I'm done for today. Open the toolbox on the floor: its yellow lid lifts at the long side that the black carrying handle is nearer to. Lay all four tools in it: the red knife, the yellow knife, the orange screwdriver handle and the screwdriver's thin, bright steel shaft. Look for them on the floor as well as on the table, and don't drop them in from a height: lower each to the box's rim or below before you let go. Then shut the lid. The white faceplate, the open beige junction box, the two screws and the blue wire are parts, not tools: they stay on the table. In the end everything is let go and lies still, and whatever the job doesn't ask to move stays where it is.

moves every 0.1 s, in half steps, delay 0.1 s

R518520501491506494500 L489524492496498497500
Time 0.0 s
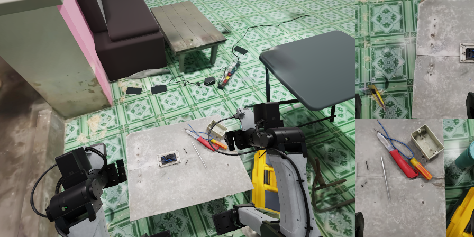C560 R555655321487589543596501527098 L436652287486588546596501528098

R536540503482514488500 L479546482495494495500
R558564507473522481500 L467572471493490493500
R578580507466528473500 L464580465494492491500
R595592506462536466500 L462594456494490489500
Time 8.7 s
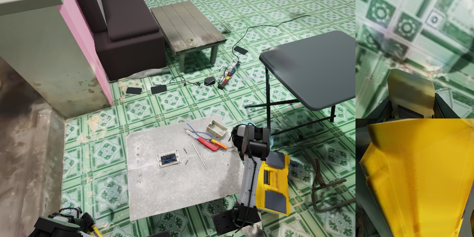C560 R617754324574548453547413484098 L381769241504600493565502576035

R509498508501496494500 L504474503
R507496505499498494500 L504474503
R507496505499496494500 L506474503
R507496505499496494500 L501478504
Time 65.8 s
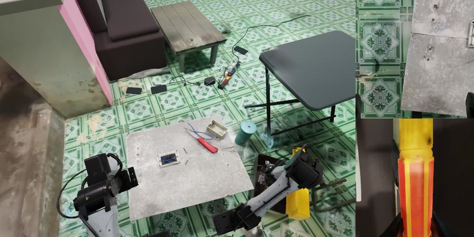C560 R638775296540592496588461472023 L441673283489594532594500534098

R496506489
R494506491
R494506491
R494506491
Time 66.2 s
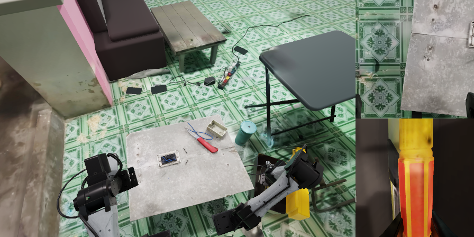C560 R639775296541591496587460472023 L441673283489594532594500534098

R493506493
R495502495
R497500495
R497500495
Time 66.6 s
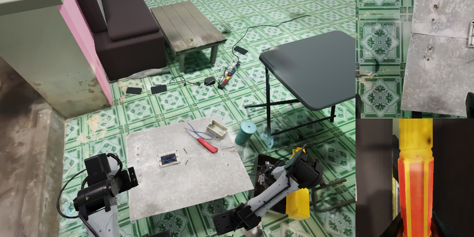C560 R638776295540591495587460472023 L441673283489594532594500534098

R497500495
R497500495
R497500495
R497500495
R497500495
R497500495
R496500497
R496500497
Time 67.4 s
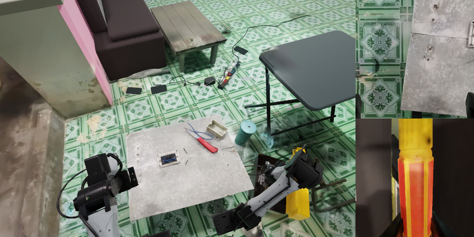C560 R638776295540591495587460471023 L441673283489594532594500534098

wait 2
R496500497500498502516
R498500498500498502516
R498500500500498500514
hold
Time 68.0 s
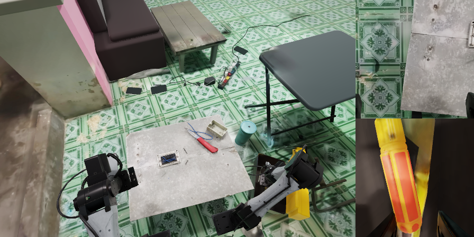C560 R638776294540591494587460471038 L441673283489594532594500534098

hold
R499498504
R499476506
R498454508
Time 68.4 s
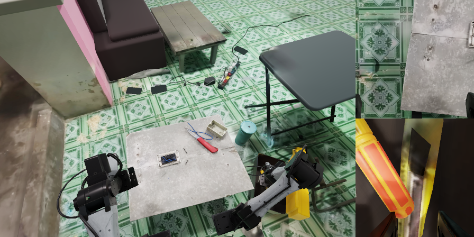C560 R637776294540592494587460471038 L441673283489594532594500534098

R502422513
R514396525505498493500
R514378531507498493500
R504372531505498493500
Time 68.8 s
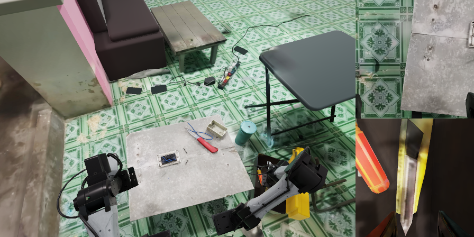C560 R636767292537593491588462472038 L441673283489594532594500534098

R477366545503490496500
R457364557502482498500
R433372573500472502500
R425376585502468502500
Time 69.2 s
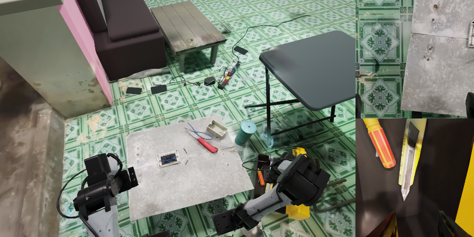C560 R628747295533594489592466479038 L441673283489594532594500534098

R419378594501464504500
R418378598503462505500
R414378598506460509507
R408378596508458514507
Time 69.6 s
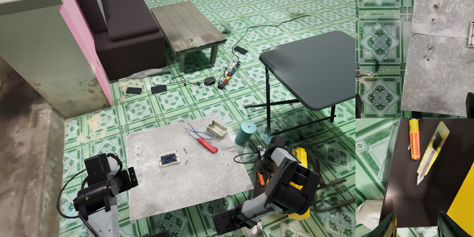C560 R612730304528595487596472502040 L441673283489594532594500534098

R398380595509458516506
R391384593511456518500
R375396588512452523505
R366406582512452525500
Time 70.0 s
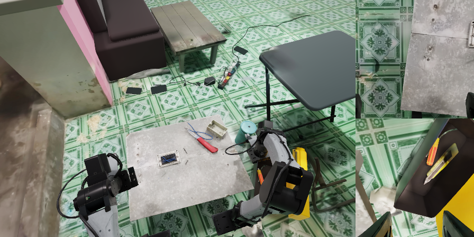C560 R596714315522597488595482526048 L441673283489594532594500534098

R351428575511450527505
R342448569511450527500
R341472555507452526505
R343486545503454525500
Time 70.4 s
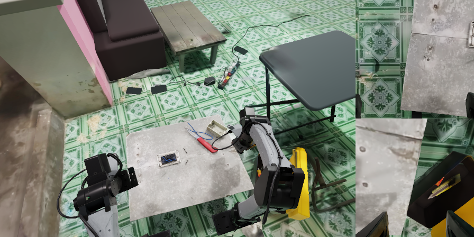C560 R574703326515599496587489549054 L441673283489594532594500534098

R354494537502460523500
R365496533502464521500
R383504528503470519500
R397512525505474517500
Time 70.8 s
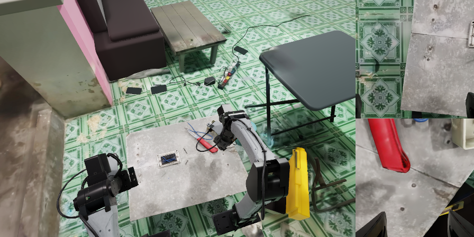C560 R553704331507600497575496566056 L441673283489594532594500534098

R425524520504482513500
R444532516504486511500
R464522507502492509500
R474512495498494508500
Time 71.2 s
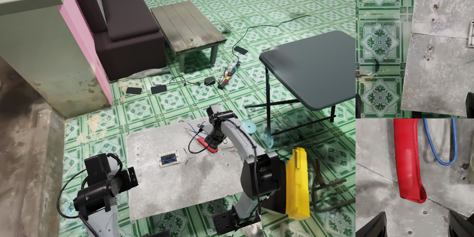C560 R544709334504600500569497572056 L441673283489594532594500534098

R479506492497494506500
R479504494497494506500
R481504494497494506500
R481504494497494506500
R481502494497494506500
R481502494497494506500
R481502494497494506500
R481502494497494506500
R480502496499494506500
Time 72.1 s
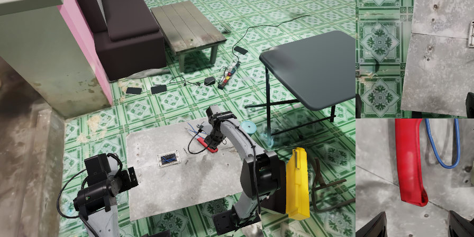C560 R543710334503600500569498572056 L441673283489594532594500534098

R482502497499494506500
R488502498
R490500498
R492500498
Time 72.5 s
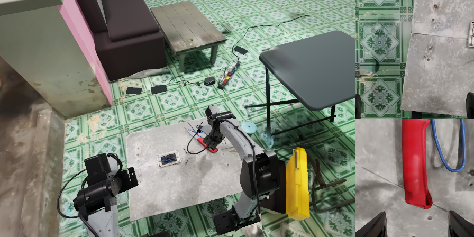C560 R542710334502600499568499573056 L441673283489594532594500534098

R492502498
R492502498
R494500499
R494500499
R494502499
R494500499
R494500499
R494500499
R492524498500492502500
R492548500500486502500
R493562495498484500500
R496564491496486499500
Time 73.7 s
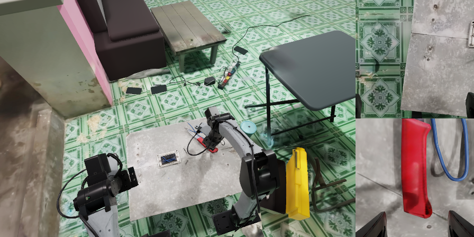C560 R541714335501600501566499575056 L441673283489594532594500534098

R496552491496490499500
R497544495498492500500
R497536495
R497532495
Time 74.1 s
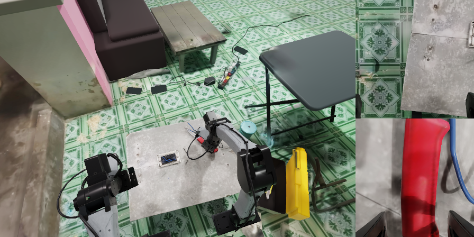C560 R541723334501600500563500577056 L441673283489594532594500534098

R497524495
R497520495
R496518497
R496520497
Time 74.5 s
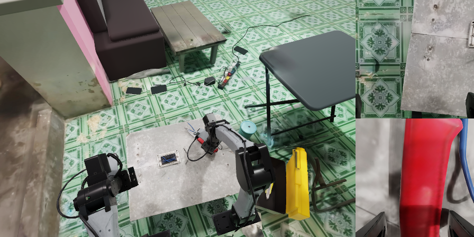C560 R541726334501600500563500578056 L441673283489594532594500534098

R496520497
R497520495
R499520496498500500460
R497520495498500500460
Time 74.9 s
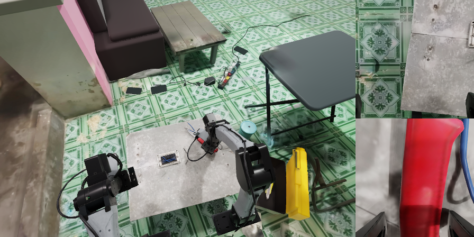C560 R541726334500600500562500578046 L441673283489594532594500534098

R501516494496500497464
R500500500500500500464
R500500500500500500464
hold
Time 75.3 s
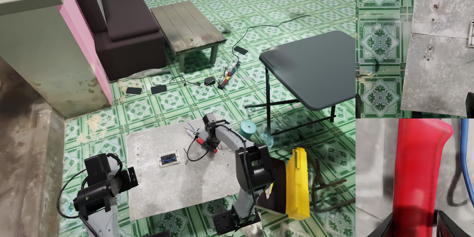C560 R540726334499600500562500578037 L441673283489594532594500534098

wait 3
R498496491
R497494481
R497482473
R494470466
R493444472
R494420478
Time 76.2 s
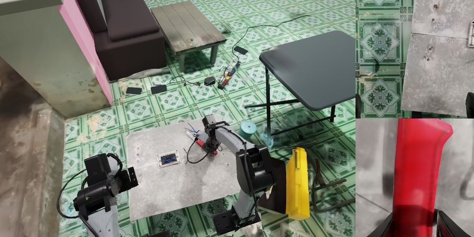C560 R540725330500600498561502579037 L441673283489594532594500534098

R493390493509502504490
R490370508513502505490
R485394524519502506490
R485430526519502506490
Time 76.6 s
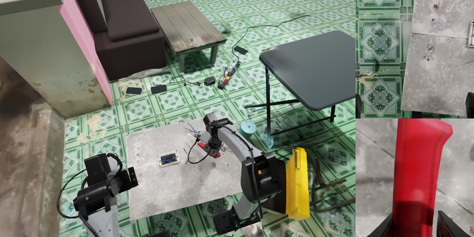C560 R541713325502600494561504579037 L441673283489594532594500534098

R491462517513504505490
R494470511509504504490
R493470513509502504490
R493470513509502504490
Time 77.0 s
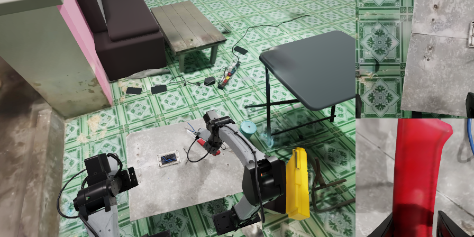C560 R540710327501600496561502579037 L441673283489594532594500534098

R493470513509502504490
R493470513509502504490
R493470513509502504490
R493470513509502504490
R494474511509502504490
R497478507508502502490
R497486504
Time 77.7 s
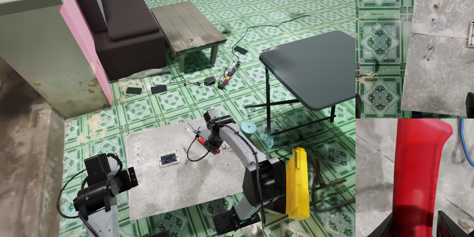C560 R539708328500600499561501579037 L441673283489594532594500534098

R497492504
R498494502
R500494502
R500494502
R500494502
R500494502
R500494502
R500494502
R500494502
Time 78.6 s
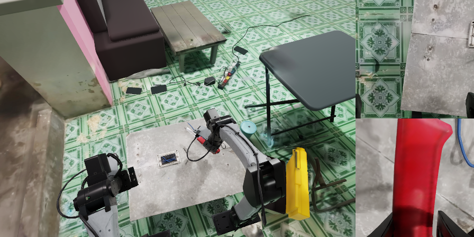C560 R539707328500600500562500579037 L441673283489594532594500534098

R500496502
hold
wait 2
R522488494500508500490
R541476488502514498490
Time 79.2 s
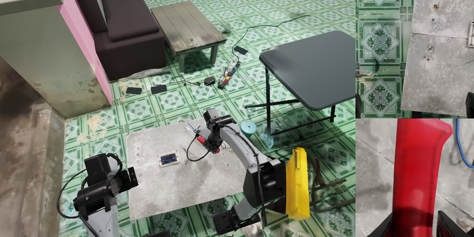C560 R539706328499600500562500579037 L441673283489594532594500534098

R569474479502526498490
R595484473503534496490
R616502459499542494490
R626512447493546493490
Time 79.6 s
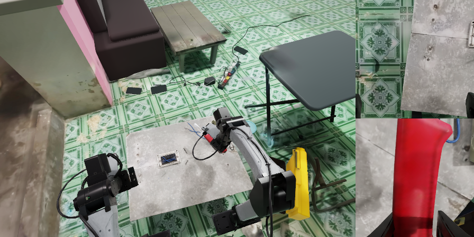C560 R548700326499600506571497570037 L441673283489594532594500534098

R638518439494552491490
R647522435494554491490
R651542423490556488490
R650558421486558487490
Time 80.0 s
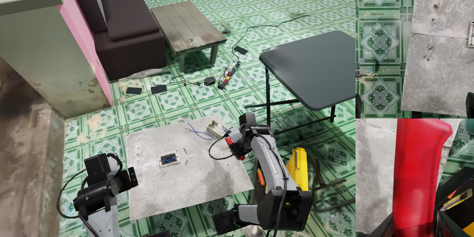C560 R571699318504600506589494546037 L441673283489594532594500534098

R640582417482554486490
R633594413480552486490
R622608407477550483490
R612620403472548485490
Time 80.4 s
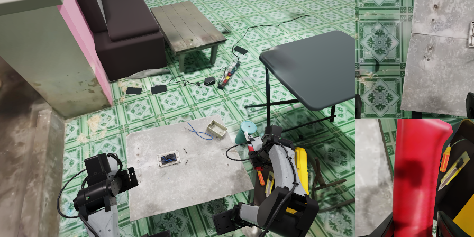C560 R594709308512599502598487514037 L441673283489594532594500534098

R605630398468546486490
R602630391468546486490
R596630390470544486490
R591630389470544486490
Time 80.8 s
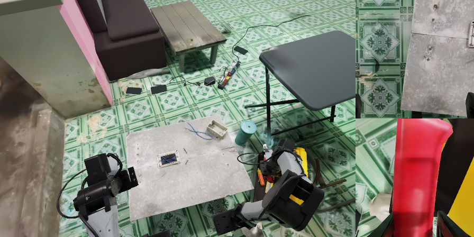C560 R615726298522597491597477489037 L441673283489594532594500534098

R571634396473538491490
R551636402475532493490
R522636417478520500490
R499634429479512504490
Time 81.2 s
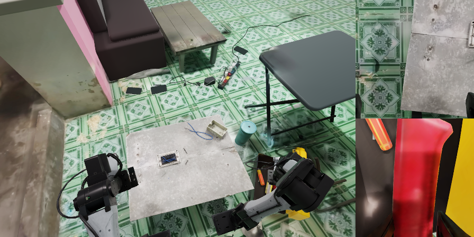C560 R631746289529594481590467472037 L441673283489594532594500534098

R483626440482506509490
R476616444484504511490
R474602446486502510490
R477590451486502510490
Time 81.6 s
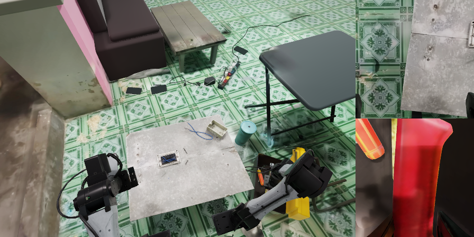C560 R633764285529593478589465469037 L441673283489594532594500534098

R480574455486500508490
R481564460488500508490
R490542468491500504490
R490528468491500504490
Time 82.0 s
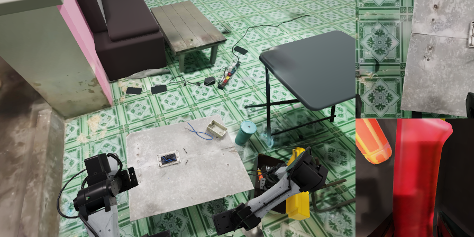C560 R631774283527593476589466469037 L441673283489594532594500534098

R488520469491500504490
R488520469491500504490
R488520469491500504490
R486520469491500506490
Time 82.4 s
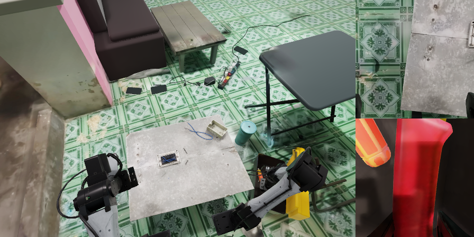C560 R632774283527593476589466469037 L441673283489594532594500534098

R486520467491500506490
R486520467491500506490
R484520466491502506490
R484520468491502506490
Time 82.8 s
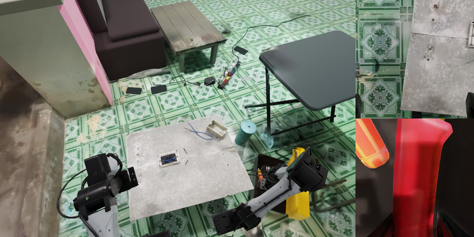C560 R632774284528593477589466469037 L441673283489594532594500534098

R484520468491502506490
R482520466491502506490
R480520466489500506490
R500500500500500500490
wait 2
R494502491
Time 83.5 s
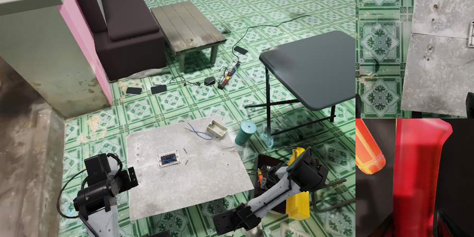C560 R634774285529593477588465469037 L441673283489594532594500534098

R492504488
R492504488
R492504488498500502516
R492504488498500502516
R487482491498500502514
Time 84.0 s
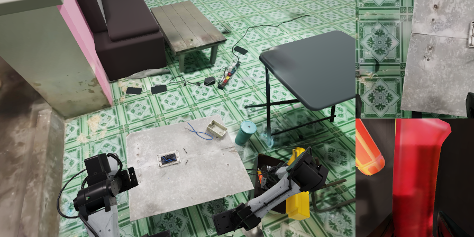C560 R634774285529593477588465469044 L441673283489594532594500534098

R485462493
R480436498
R474424499
R464412499
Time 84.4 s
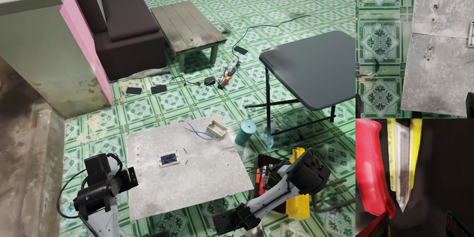C560 R634765286529593478588465469051 L441673283489594532594500534098

R459406500
R445400510
R433396520501502496500
R432392528501502494491
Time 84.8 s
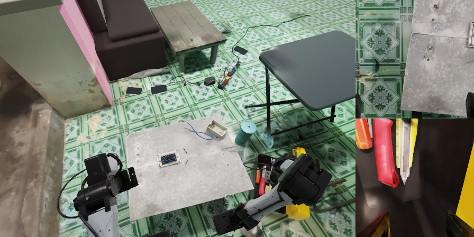C560 R628747289529593478589466471051 L441673283489594532594500534098

R437388529504504491491
R482380521506506491486
R528368522512506492490
R576376508513504494486
